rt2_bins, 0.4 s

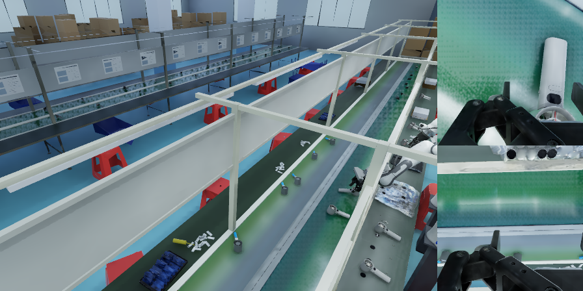R 345 -273 393, 45 1 -89, 2 100 2, 88. L 609 100 70, 43 13 -89, 51 -85 12, 70. Camera 415 2119 1449, 54 -68 -49, -78 -62 0

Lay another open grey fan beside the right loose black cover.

0 128 128 128 128 128 128 0 130 120 129 140 131 113 50
